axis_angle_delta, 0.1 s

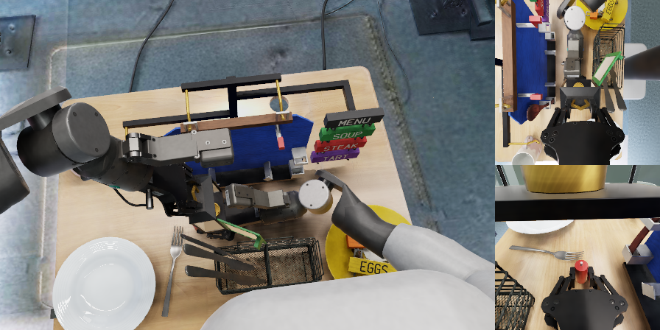R 307 115 32, 0 94 -35, 100 0 0, 21. L 299 102 279, -1 -43 -90, -100 0 1, 32. Camera 96 43 912, 36 -5 -93, -13 -99 0

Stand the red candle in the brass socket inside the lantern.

right position: 0.0 0.0 0.2; gripper: 1.6
left position: 0.0 0.0 0.0; rotation: -0.11 -0.36 0.93 0.1; gripper: 0.0
